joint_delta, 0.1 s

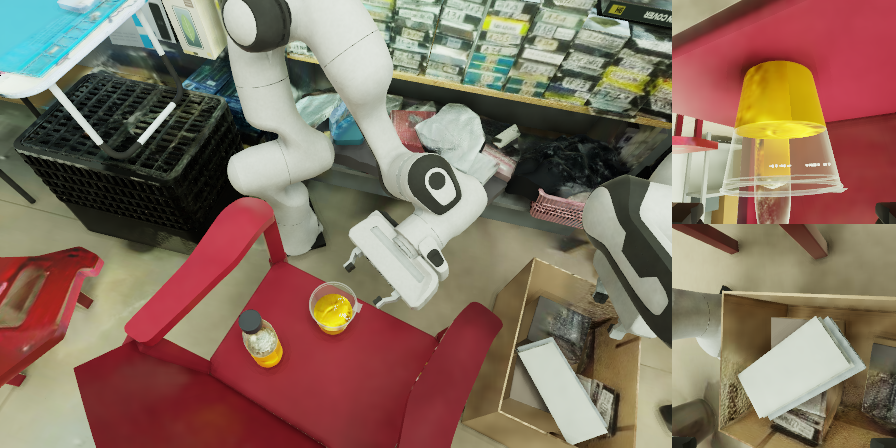R joints -44 -16 -18 -126 -11 84 -48, 329 -226 389, -30 -35 -89, 70 56 -45, 78. L joints 5 -20 36 -150 -54 94 0, 4 40 350, -95 -11 -30, 10 -99 3, 77. Camera -191 -177 997, 28 47 -84, 87 -50 1

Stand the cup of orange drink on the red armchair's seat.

R500500500500500500500501 L504506503510516483485501
